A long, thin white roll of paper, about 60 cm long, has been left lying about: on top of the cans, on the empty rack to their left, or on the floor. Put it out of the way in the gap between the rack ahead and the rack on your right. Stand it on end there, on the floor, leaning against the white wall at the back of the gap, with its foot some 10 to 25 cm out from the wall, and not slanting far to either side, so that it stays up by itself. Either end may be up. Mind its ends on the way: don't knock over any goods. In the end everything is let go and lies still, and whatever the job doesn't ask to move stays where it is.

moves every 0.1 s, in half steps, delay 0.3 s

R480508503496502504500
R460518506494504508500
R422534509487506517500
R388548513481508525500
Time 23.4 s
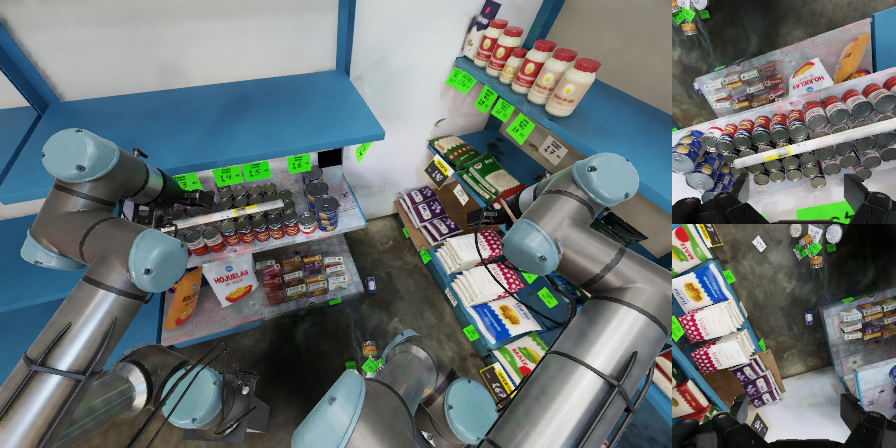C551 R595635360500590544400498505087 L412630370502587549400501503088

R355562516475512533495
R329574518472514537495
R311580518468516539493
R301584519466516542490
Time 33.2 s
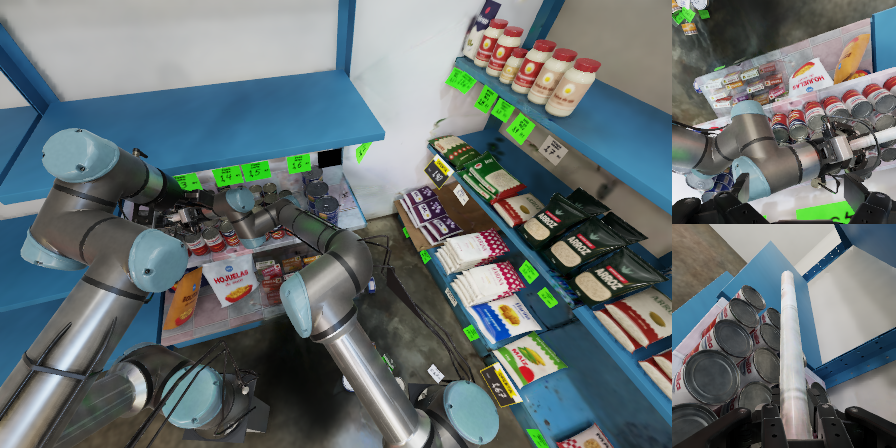C551 R362684405411544515475427563028 L412630370502587549400501503088

R587476430522502503490
R605478429522500501490
R633480434520496499490
R659484439522494495490
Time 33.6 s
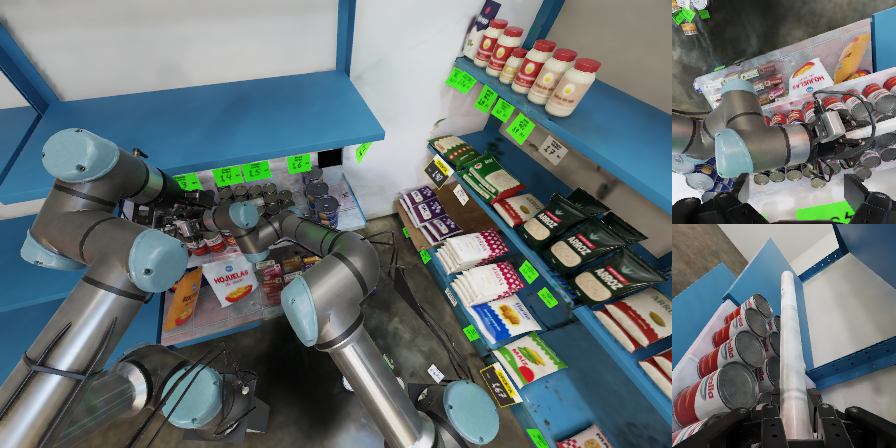C551 R368682397411540522478420555028 L412630370502587549400501503088

R684494448522490489490
R700504455521490483490
R713514467521488477490
R721524474521488473490
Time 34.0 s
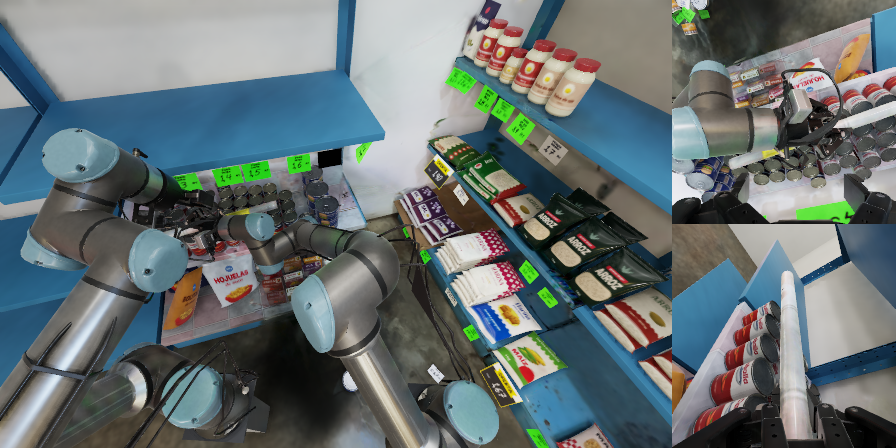C551 R382680389411538524477415548028 L412630370502587549400501503088

R725532482521488469490
R726538488521488467490
R726542494520490465490
R726546498520490465490
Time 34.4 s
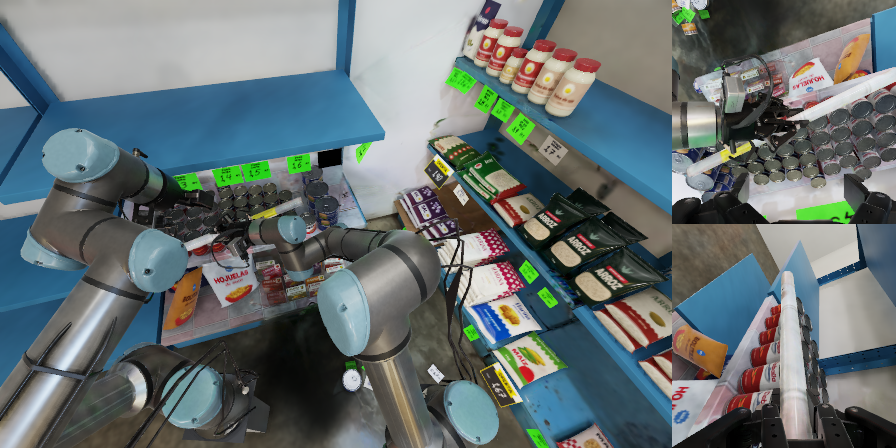C551 R407681384413544524467414539028 L412630370502587549400501503088

R726550502518490465490
R724552506518488463490
R723556510518488463490
R721558516518488463490
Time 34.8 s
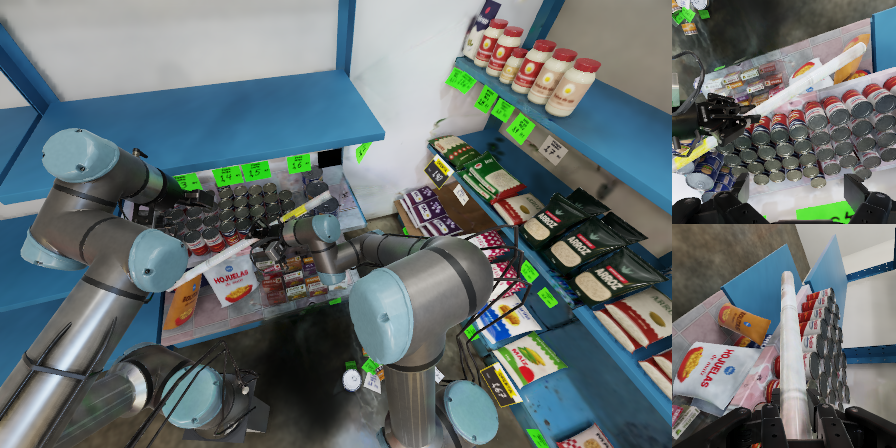C551 R431685384418552524455416531028 L412630370502587549400501503088

R719562522516486463490
R720564530516486465490
R718568536514484465490
R716570542514484465490
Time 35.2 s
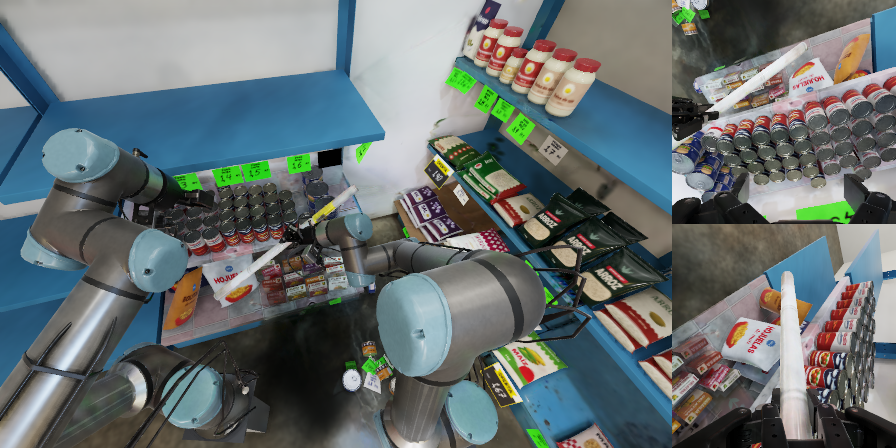C551 R462693385427564526440423521028 L412630370502587549400501503088

R714570547514484465490
R712572551512482463490
R713572557512482463490
R711572561510480464490
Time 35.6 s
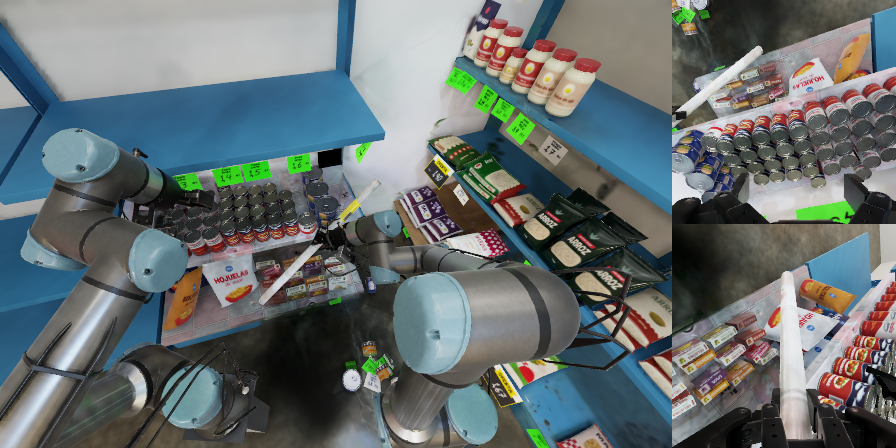C551 R488701390436572526428432512028 L412630370502587549400501503088

R709572569510480464490
R708574575510478464490
R702576589510478464490
R695578599510476464490
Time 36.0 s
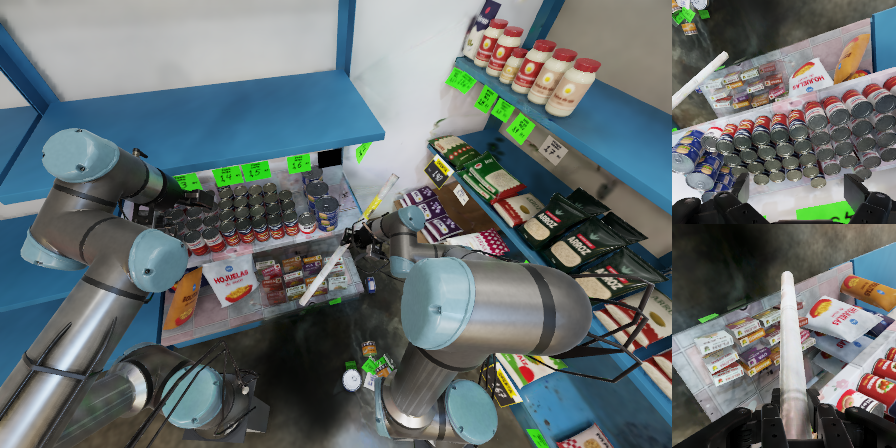C551 R513709397445580526418443502028 L412630370502587549400501503088

R675580616510476466490
R656580631508476466490
R627582653511476467490
R602586672511478469490
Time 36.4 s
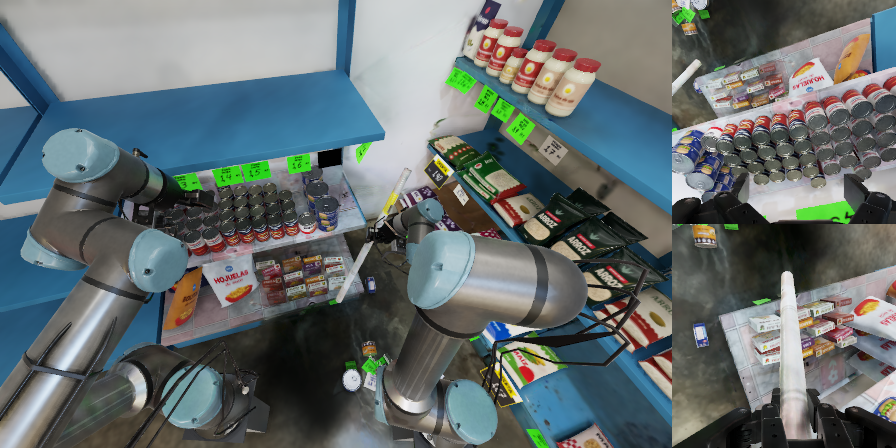C551 R537718407456586525410456492028 L412630370502587549400501503088

R570590687511480471490
R547592698513480475490
R521598703513482477490
R503602706513484481490
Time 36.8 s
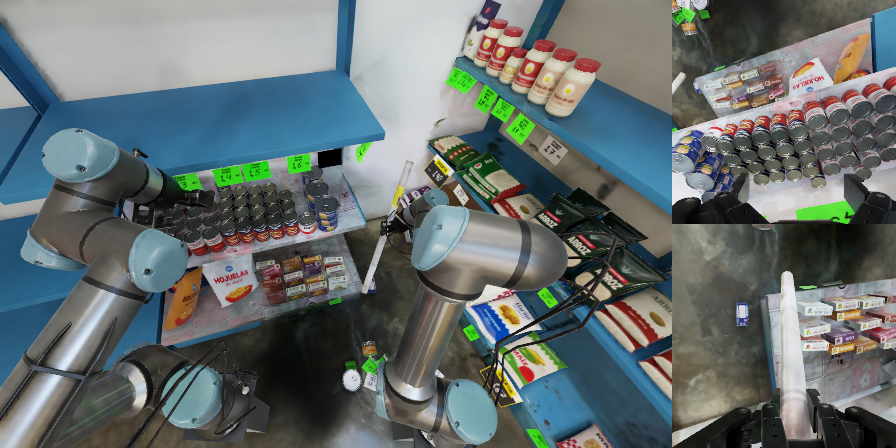C551 R554728425466591525407470481028 L412630370502587549400501503088

R487606703515486483490
R477612701513486485490
R467618696513488485490
R460624692513488485490
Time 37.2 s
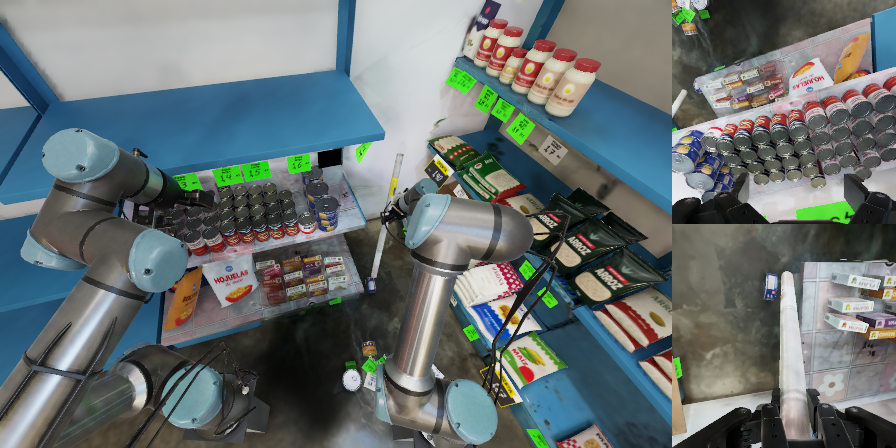C551 R558739449473592528406480473028 L412630370502587549400501503088

R454632682511490485490
R450638676509492486490
R443640665507494486490
R439638655505496486490
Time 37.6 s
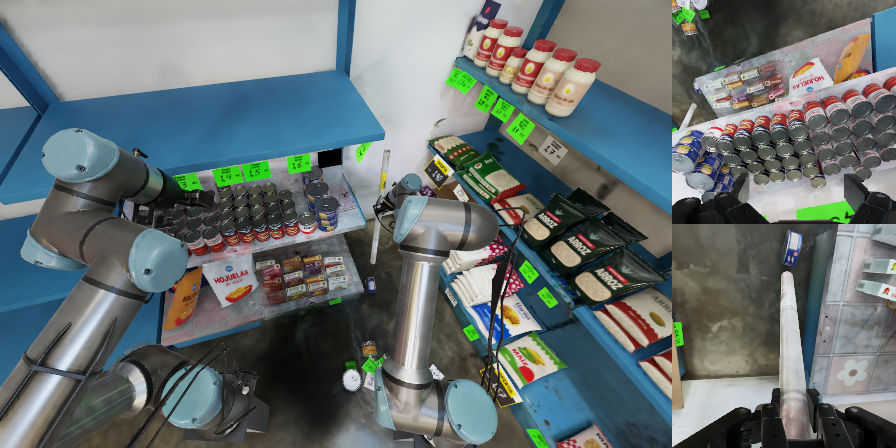C551 R554752473477592532406488467028 L412630370502587549400501503088

R442622637503498488490
R449608622502498492490
R460588600
R470574581
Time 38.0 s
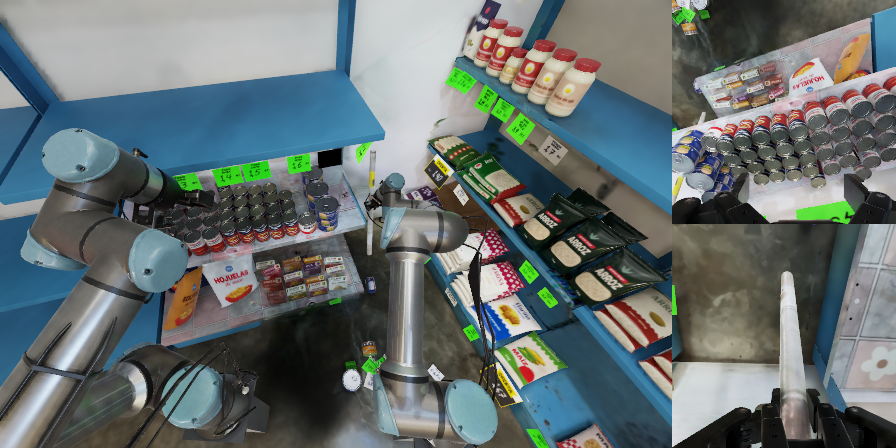C551 R548768494481592534407495464028 L412630370502587549400501503088

R479560563
R484552549
R488542537
R489536527
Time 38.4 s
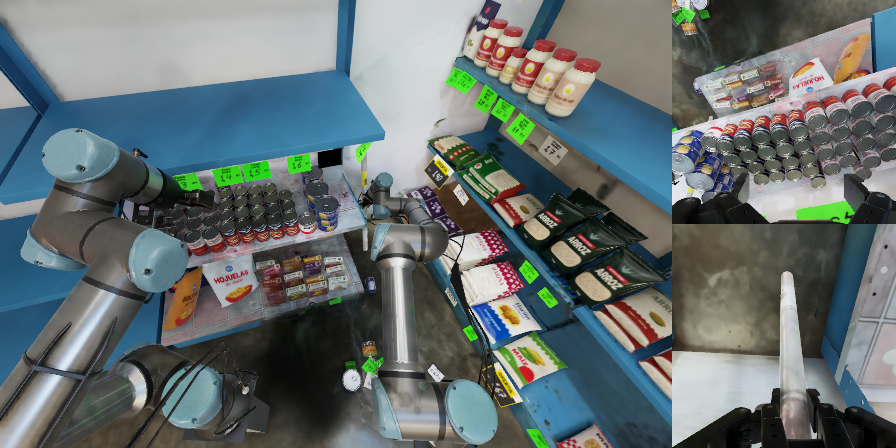C551 R543779507484592535407497463028 L412630370502587549400501503088

R493528518
R495524512
R496518508
R498512504
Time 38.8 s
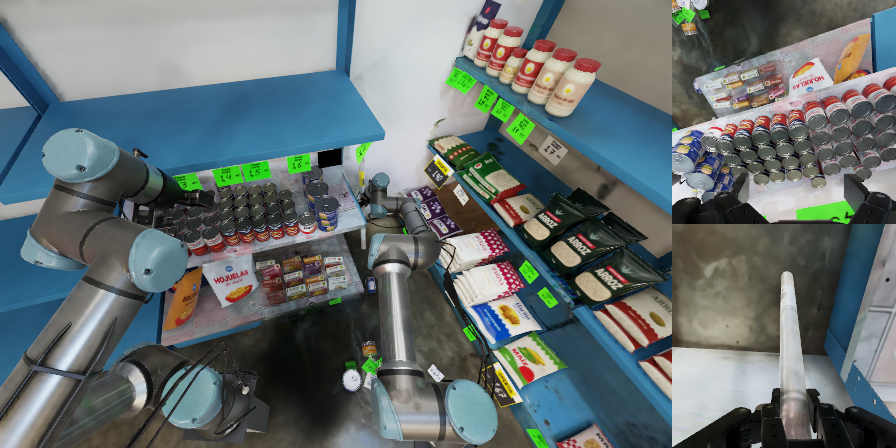C551 R541784512484592535407498463028 L412630370502587549400501503088

R498508502
R500506500
R500506498
R500506498
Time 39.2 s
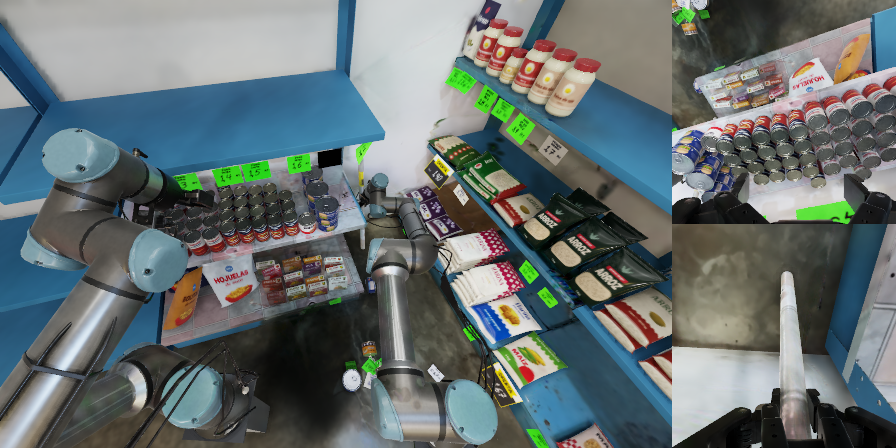C551 R541786514484592535407498463028 L412630370502587549400501503088

R500506498
R500504498
hold
hold
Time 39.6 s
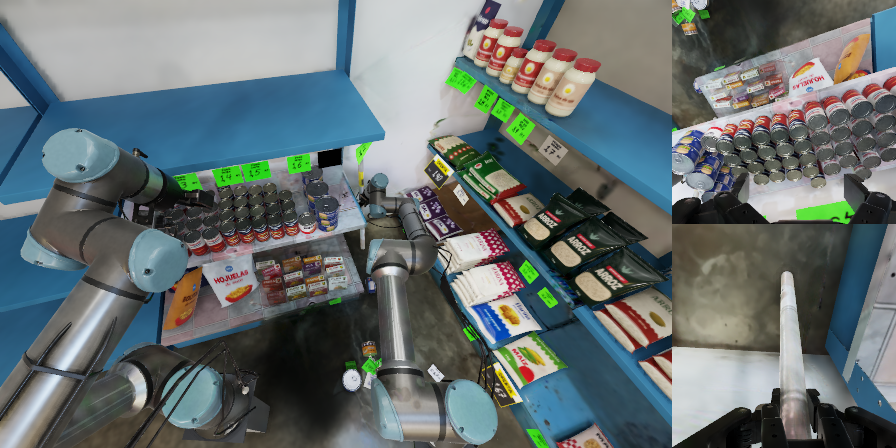C551 R541786514484592535407498463028 L412630370502587549400501503088

hold
R500500500500500500538
R500498500500500500538
R500498500500500500538
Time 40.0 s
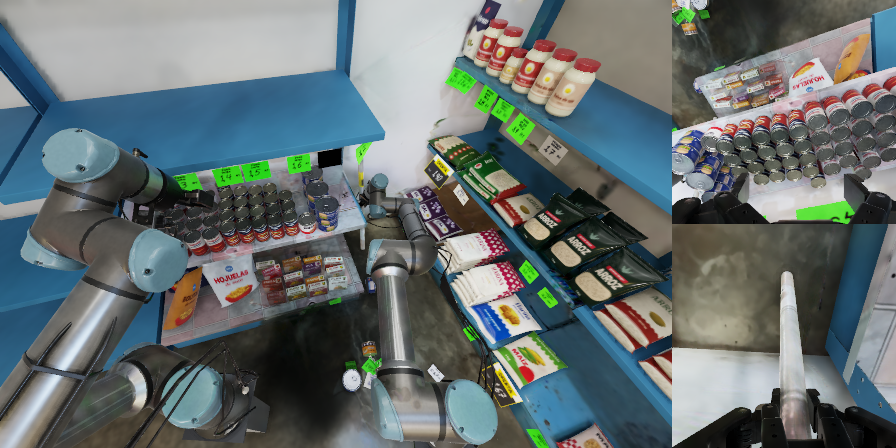C551 R541787514484592535407497463028 L412630370502587549400501503088

R500496500500500500538
R500494500500500500530
R500490500500500500516
R504472496
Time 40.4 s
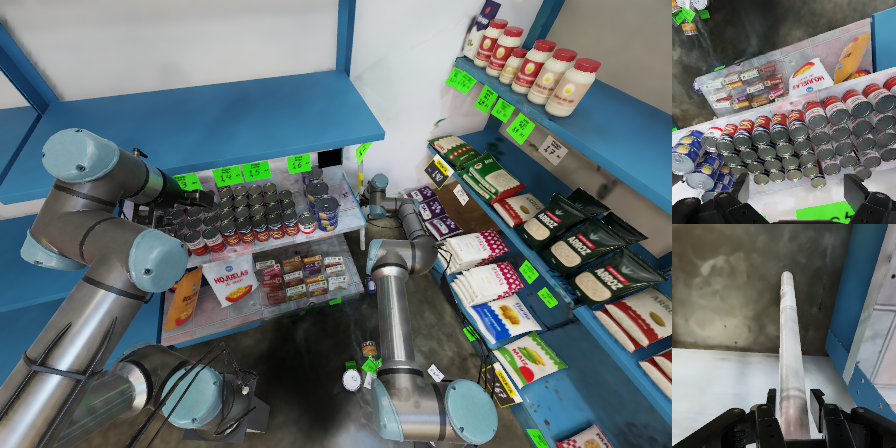C551 R541787514484592535407497463043 L412630370502587549400501503088

R508456492
R515414473
R522378457
R528354447
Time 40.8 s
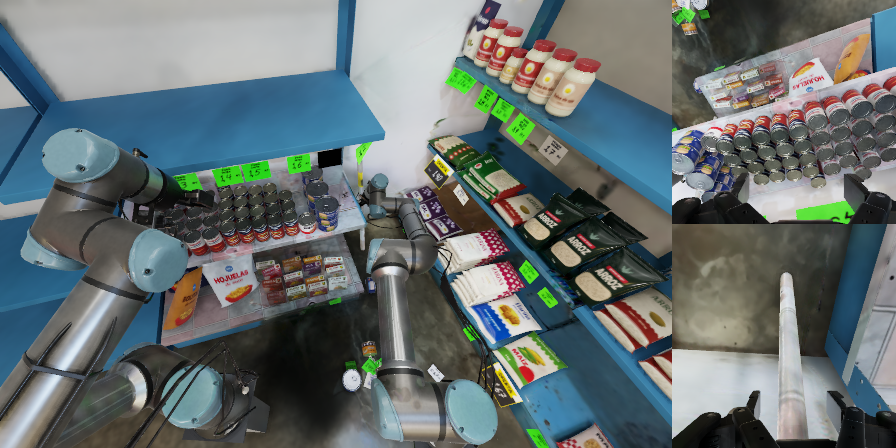C551 R541787513484593534407497463066 L412630370502587549400501503088

R529342441
R526358447
R522378455
R517416469
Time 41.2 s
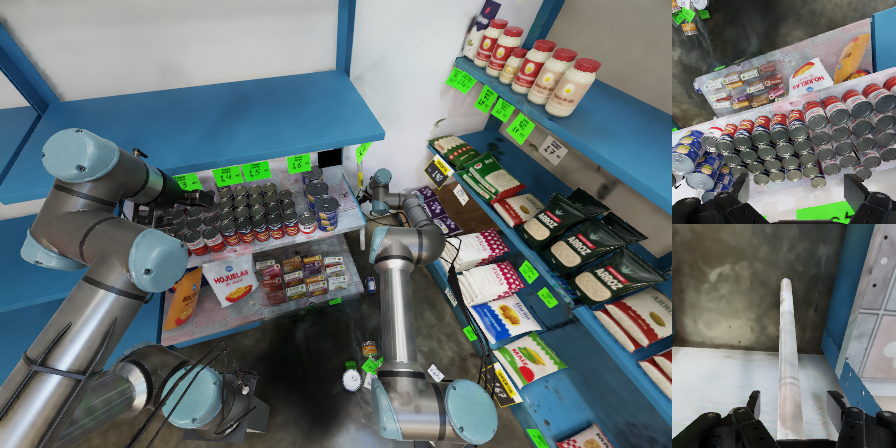C551 R542777510484593534407497463066 L412630370502587549400501503088

R511446481
R508470492
R504482496
R502490500
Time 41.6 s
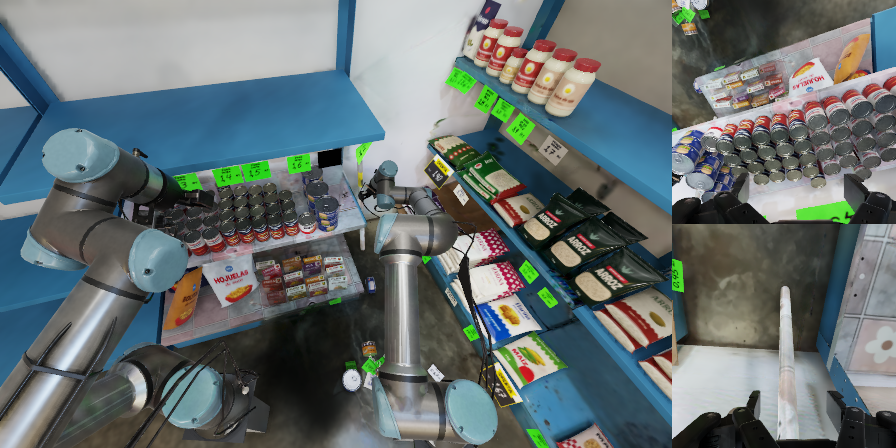C551 R545760503484593534407497463066 L412630370502587549400501503088

R502494502
R502496502
hold
hold
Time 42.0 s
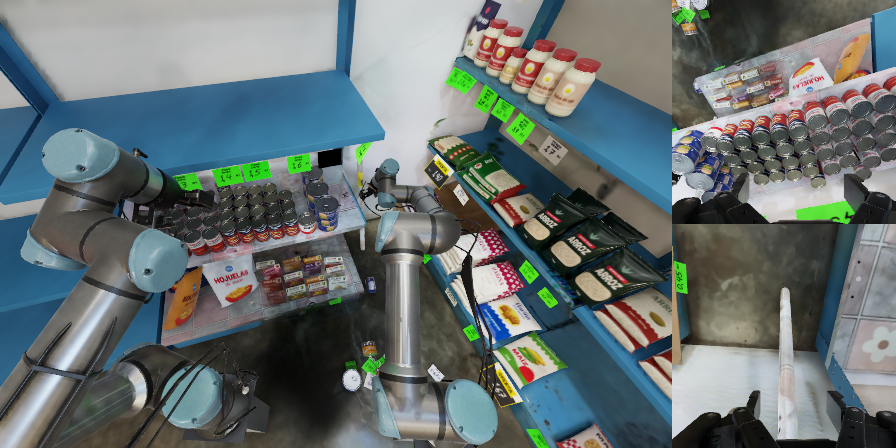C551 R546757502484593534407497463066 L412630370502587549400501503088

hold
hold
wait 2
R498504500
R498504498
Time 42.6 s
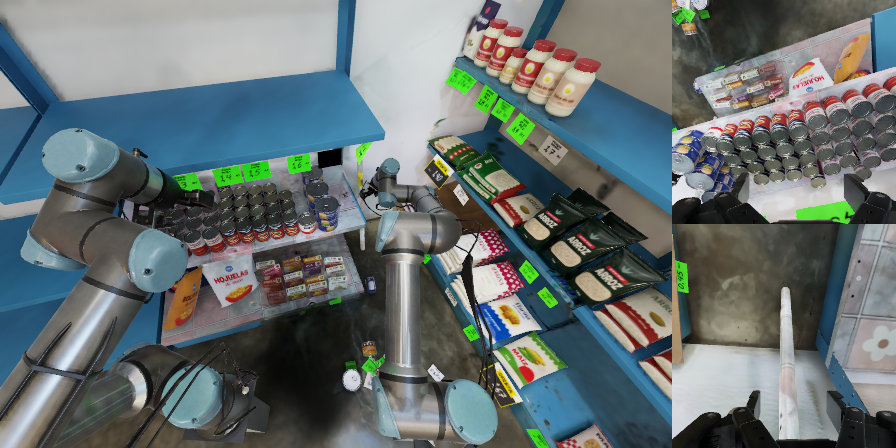C551 R546756503484592535407497463066 L412630370502587549400501503088

R498506498
R498506498
R500506498
hold
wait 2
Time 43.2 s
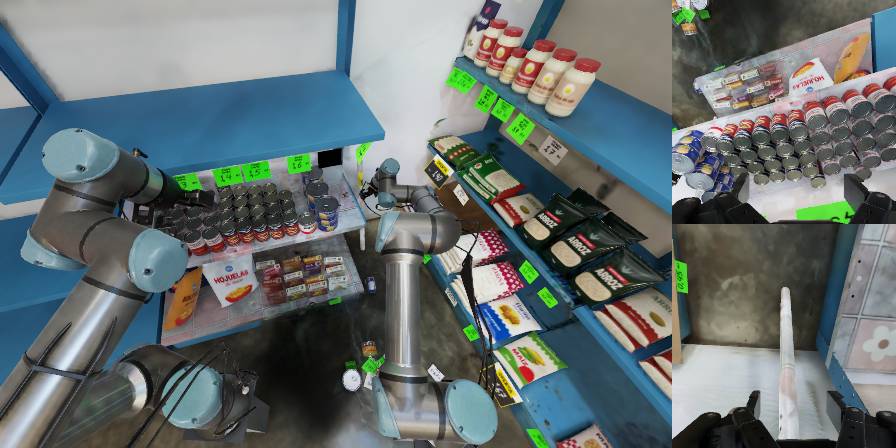C551 R546757503484592534407497463066 L412630370502587549400501503088

done
